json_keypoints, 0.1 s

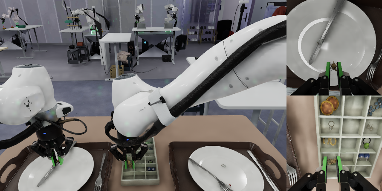R 407 57 40, 0 0 -100, 3 -100 0, 23. L 383 308 84, 0 0 -100, 18 -98 0, 18. Camera -99 -4 572, 90 1 -44, 1 -100 -1
{"right": {"points": [407.6, 56.1, 159.9, 406.5, 78.0, 39.9, 408.0, 35.0, 39.8]}, "left": {"points": [382.6, 307.5, 204.5, 385.9, 288.9, 84.5, 379.2, 326.2, 84.5]}}

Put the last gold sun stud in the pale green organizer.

{"right": {"points": [409.2, 56.1, 167.1, 408.1, 85.5, 47.2, 410.0, 27.6, 47.0]}, "left": {"points": [382.7, 307.5, 204.5, 384.4, 297.8, 84.5, 380.8, 317.4, 84.5]}}
